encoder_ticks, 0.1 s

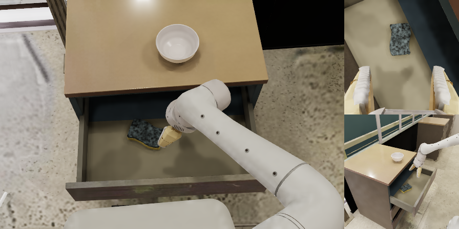R joints -7 21 38 87 -5 55 -33, 570 -48 -70, 24 31 -92, 88 -47 7, 111. Camera 58 -15 1055, 44 -4 -90, -8 -100 0
1968,2282,2481,3033,1995,2679,1676,111

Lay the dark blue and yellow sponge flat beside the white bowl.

1986,2314,2483,3044,1979,2637,1710,110
